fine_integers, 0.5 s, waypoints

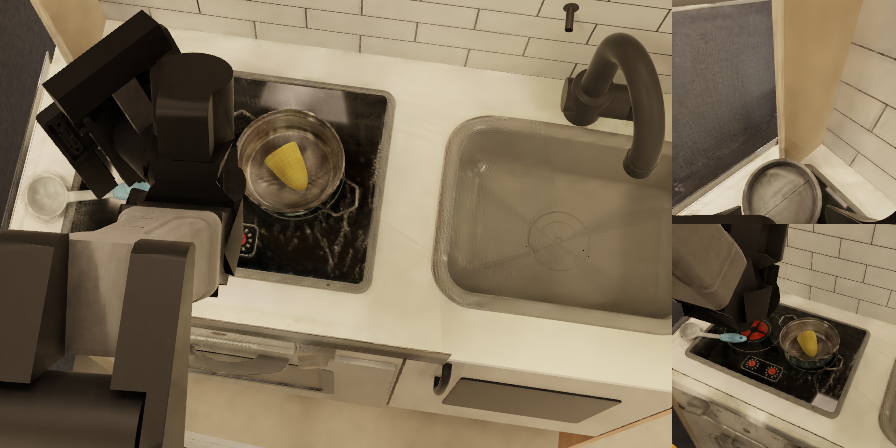R 421 126 48, 59 69 -42, 76 -65 0, 73. Camera 98 -115 876, 29 4 -96, 14 -99 0
42095,12601,4755,-21144,-9747,-13445,7303

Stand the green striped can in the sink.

43034,13804,4029,-21126,-9773,-13408,7400
